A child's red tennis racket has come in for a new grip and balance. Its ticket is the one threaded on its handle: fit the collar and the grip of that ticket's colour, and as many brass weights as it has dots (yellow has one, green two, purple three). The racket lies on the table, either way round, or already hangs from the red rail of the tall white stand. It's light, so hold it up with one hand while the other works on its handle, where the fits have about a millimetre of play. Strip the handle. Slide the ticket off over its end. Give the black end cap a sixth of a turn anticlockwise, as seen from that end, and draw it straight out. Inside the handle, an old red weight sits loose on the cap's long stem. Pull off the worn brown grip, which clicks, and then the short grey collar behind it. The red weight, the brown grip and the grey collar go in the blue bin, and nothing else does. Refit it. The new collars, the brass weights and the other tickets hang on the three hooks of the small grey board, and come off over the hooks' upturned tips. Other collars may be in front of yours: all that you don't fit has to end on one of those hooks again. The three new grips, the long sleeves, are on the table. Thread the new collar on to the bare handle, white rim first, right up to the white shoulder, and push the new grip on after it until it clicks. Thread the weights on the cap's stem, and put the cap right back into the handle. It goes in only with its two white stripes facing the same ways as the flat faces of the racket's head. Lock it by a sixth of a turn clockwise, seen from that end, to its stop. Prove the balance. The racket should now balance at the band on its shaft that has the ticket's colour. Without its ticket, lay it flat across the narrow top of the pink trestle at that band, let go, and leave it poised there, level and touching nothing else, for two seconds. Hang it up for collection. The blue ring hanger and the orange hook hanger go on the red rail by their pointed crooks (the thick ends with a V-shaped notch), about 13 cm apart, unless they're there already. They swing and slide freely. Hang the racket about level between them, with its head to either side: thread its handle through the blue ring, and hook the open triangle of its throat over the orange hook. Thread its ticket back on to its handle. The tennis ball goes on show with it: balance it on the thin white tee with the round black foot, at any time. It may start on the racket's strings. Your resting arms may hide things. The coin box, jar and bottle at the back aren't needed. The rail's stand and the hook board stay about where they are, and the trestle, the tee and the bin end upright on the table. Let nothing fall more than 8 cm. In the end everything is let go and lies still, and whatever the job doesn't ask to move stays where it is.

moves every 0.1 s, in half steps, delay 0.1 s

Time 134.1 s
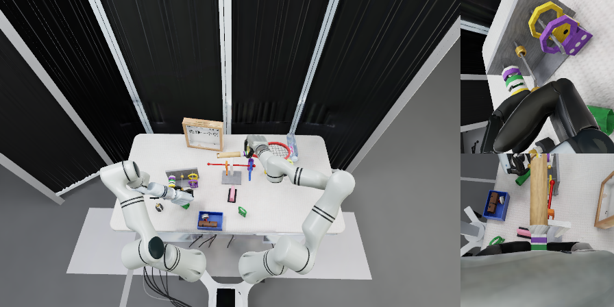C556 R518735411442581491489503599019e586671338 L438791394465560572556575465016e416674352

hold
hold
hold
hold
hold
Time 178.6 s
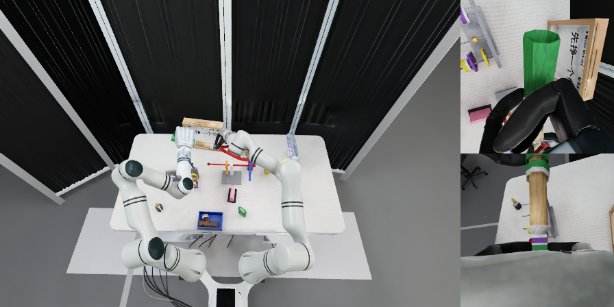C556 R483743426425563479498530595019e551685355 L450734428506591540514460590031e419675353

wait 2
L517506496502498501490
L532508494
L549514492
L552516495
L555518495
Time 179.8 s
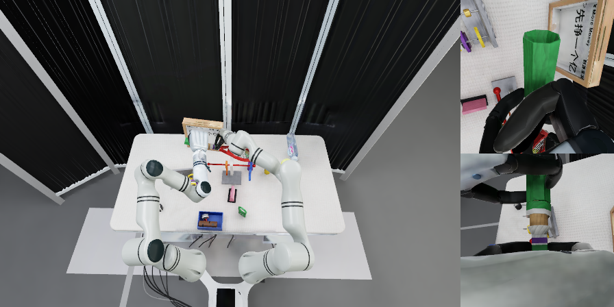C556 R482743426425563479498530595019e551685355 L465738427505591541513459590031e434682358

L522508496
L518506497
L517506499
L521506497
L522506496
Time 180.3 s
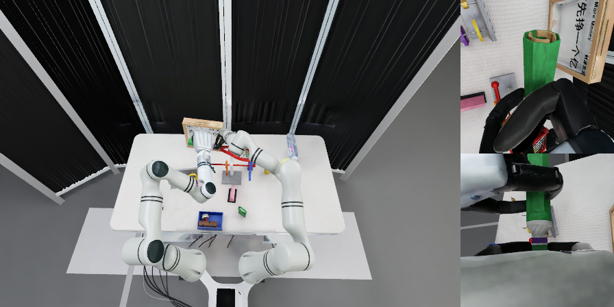C556 R483744426425563479499530595019e551685355 L469739427504591541512459590031e437684359

R496498499 L522506496
R494496500 L522504496
R493496499 L520504496
R492494501 L517504496
R492494501 L517504496
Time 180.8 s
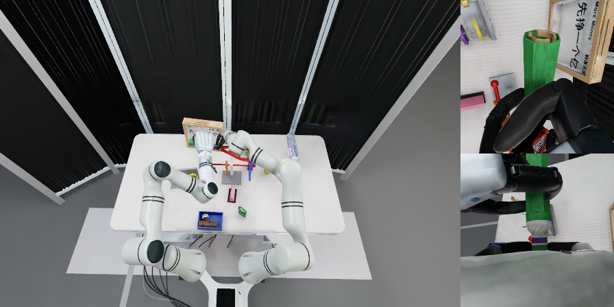C556 R484744426426564479499530595019e551685355 L469739427503591541511459590031e439685359

R492494501 L517504496
R492496501 L517504496
R490496499 L517504496
R490496499 L517504496
R491496498 L511502496
R491494498 L505502497
R493496499 L501500498
R494496500 L503500500
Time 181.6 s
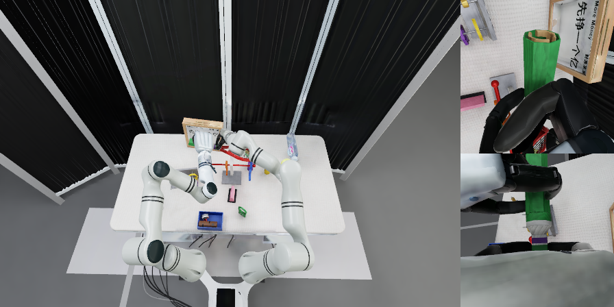C556 R483744426425563479499530595019e551685355 L469739427504591541512459590031e438685359

R496496499 L504502498498502499524
L506504500498502499524
L507504498498502499517
R506504502 L501502498500502500505
R507504504
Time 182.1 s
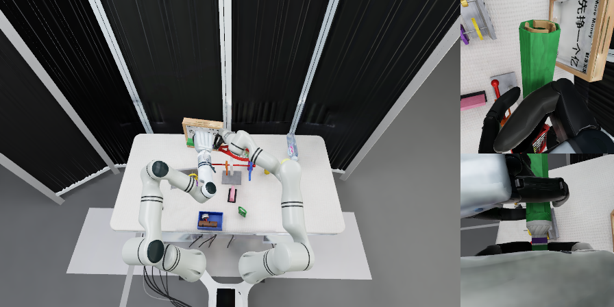C556 R481743426425562479497530595019e551685355 L470739427505591541513459590044e437684359

R506502502
R503502500
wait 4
L508476488
L517452475
L508450478506514500500
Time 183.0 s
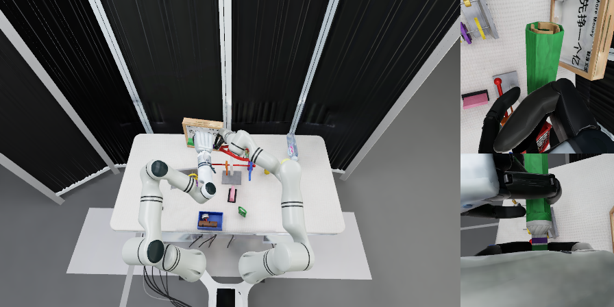C556 R482743426425563479498530595019e551685355 L470737425505591540514460590044e436682358

L492466482507526501500
L471482488509530505500
L474484490510534504500
L471490491510534504500
L470490489510534506500
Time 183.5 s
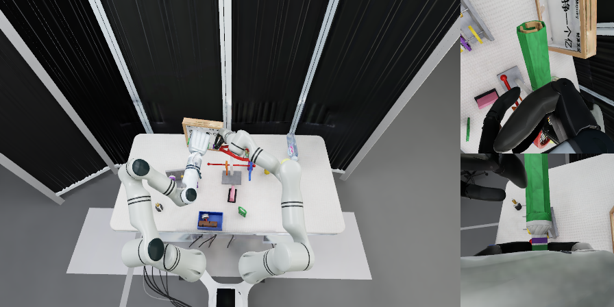C556 R482743426425563479498530595019e551685355 L468730421516588544536453581044e422675354

L465500483512532511500
L460506479514530512500
L457524467512526516500
L452536464514520520500
L464530471511512515500
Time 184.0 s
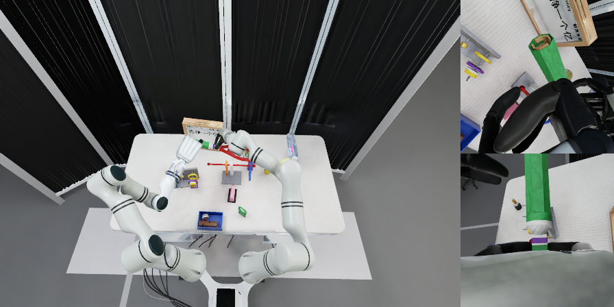C556 R482743426425563479498530595019e551685355 L459732414519585549561450562044e404675346

R493498496508494494490 L468534470509506514500
R485494492516488490490 L468540464511504518500
R479488490520486489490 L463552460510502519500
R491490498512494492490 L480528477505502510500
R490492496512492492490 L480530477506500508500
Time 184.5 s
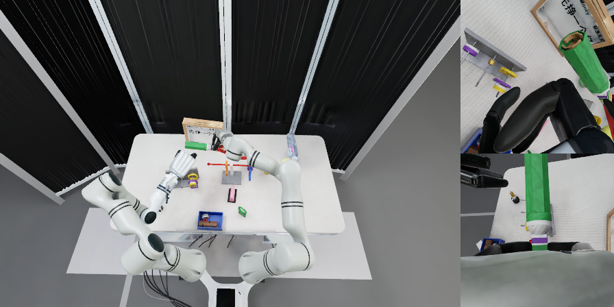C556 R479742424431569480493521598019e551683355 L451742406510583555571456554044e398685344

R487492494515490489490 L471538469511498515500
R479490490519486487490 L466556460507498517500
R490492496511492494490 L483530477506500508500
R491492498511492494490 L481532476506500508500
R488490495516490490490 L472540468510498516500
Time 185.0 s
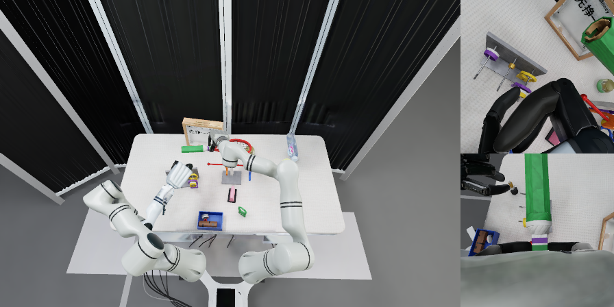C556 R476741422438577483486510598019e549682355 L445751399500579561576460552044e394697343

R479490490519488487490 L466554460508498518500
R481488491520488486490 L469552462508498515500
R482490493520488486490 L468556464507496517500
R482492490519486487490 L469556465507496517500
R482492490519486487490 L471556467505494518500
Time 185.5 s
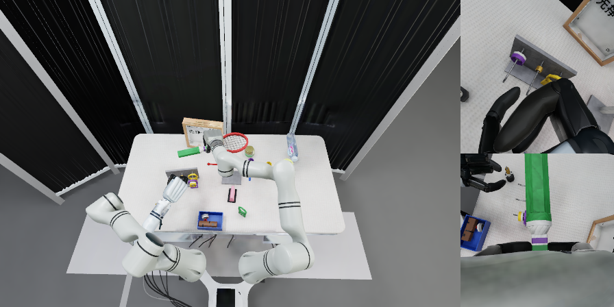C556 R472739420449585491475496597019e546680354 L436764390486573567580469551044e392711338

R479490490520486486490 L469558468504492517500
R481490491519488487490 L476550473504492514500
R479492490518488489490 L474550475504492514500
R481492491519486487490 L473556473502490515500e499550459
R481492491518488489490 L474552478502490515500e500544460
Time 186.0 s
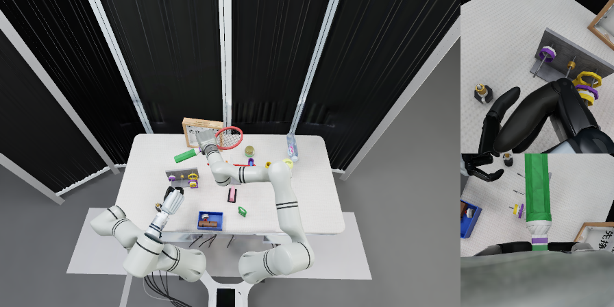C556 R467737418460592500463483591019e543680353 L428778382471567568581479555044e391724331

R482490490519488487490 L479552479501490514500
R481490489520486486490 L474558478502488515500
R481492491518488489490 L476554479499490513500
R482492493519488487490 L477554480501488514506
R482492490519486487490 L475554480502488515506
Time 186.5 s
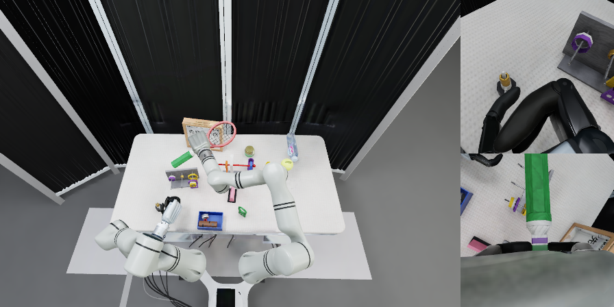C556 R462735415470595512450474583019e539680353 L422791377456562565577489563045e393735321

R482492490516488488490 L480550480499490513500
R491494498509494492490 L488528489501494508500
R491494498510494495490 L491524492502494507500
R493496496510494495490 L488526492502494507500
R490498494508494494490 L489524491500494506500
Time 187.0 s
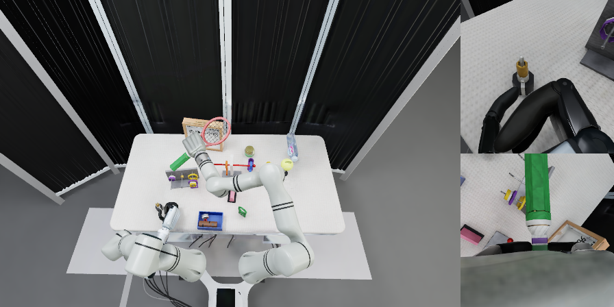C556 R459733414476595521441469575019e537680352 L417801373446557562573496568047e397743314

R493496496507496495490 L491518492500496506500
R494496498505496497490 L492516493500496506500
R496496499505498497490 L493514496
R497498497505498497490 L495514496500496503500
R497498497505496497490 L494512495
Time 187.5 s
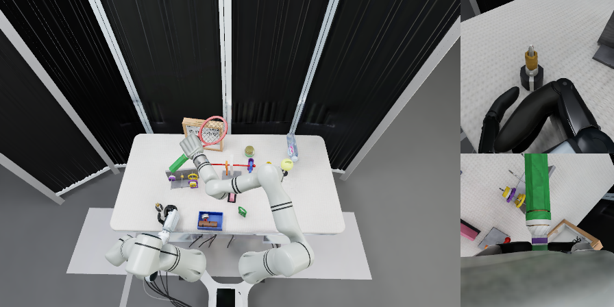C556 R457733413479595525437467571019e536680352 L415806371442554560571499570047e400747311

R496496499504496498490 L495512496500496503500
L494508498
L498504499
hold
hold
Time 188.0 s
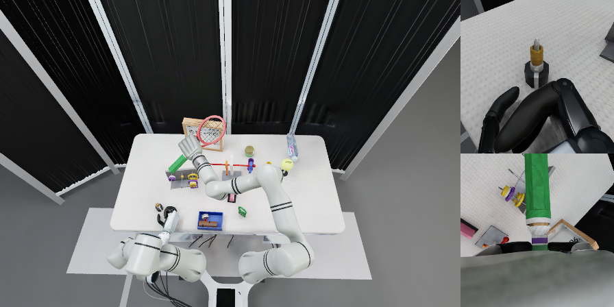C556 R456732412480594527435467568019e535680352 L414808370440553559570500571047e401748309

hold
L489504512
L481506518502502501500
L480504520
L487502515
L492502509
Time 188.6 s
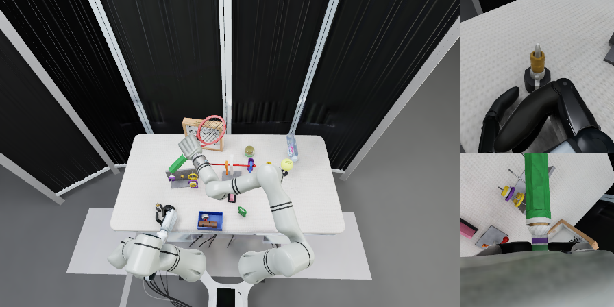C556 R456732412480594527435467568019e535680352 L411809373440553560570500571047e402748309

L492502509
L491502511
L491502511
L492502512
L492502512
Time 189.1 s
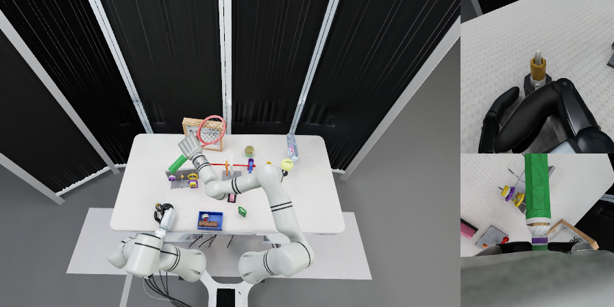C556 R456732412480594527435466568019e535680352 L409810375440553560571500571047e402748310

L496500507500500500460
L500498503500500500460
L502498501500500500472
L499498502500500500472
L499498502500500500472
